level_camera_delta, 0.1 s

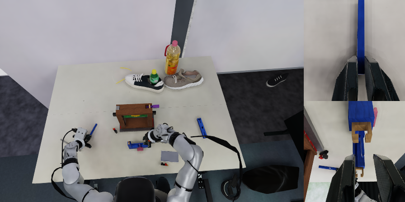R -35 924 251, -50 86 -5, 8 -1 -100, 20. L -364 1023 312, 25 70 66, 94 -1 -34, 8. Camera 1035, 0 88 47, 100 -1 0

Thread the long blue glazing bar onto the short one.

R500500500500500500501 L500501498500500500492
